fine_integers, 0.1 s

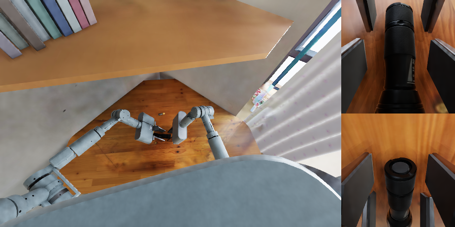R 392 -121 20, 10 33 -94, -96 29 0, 48. L 408 -74 21, -20 -65 -73, -96 29 1, 54. Base. Head -15 60. Camera 73 -16 856, 49 -15 -86, -25 -97 3
39212,-12068,1973,-16985,22894,3002,4804,40753,-7434,2138,14802,-19784,5764,5447,0,0,0,-2684,10447

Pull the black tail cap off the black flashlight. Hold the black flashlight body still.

39358,-12099,1973,-16915,22917,2957,328,40731,-7587,2318,14758,-19773,5801,1212,-1,-4,0,-2684,10436
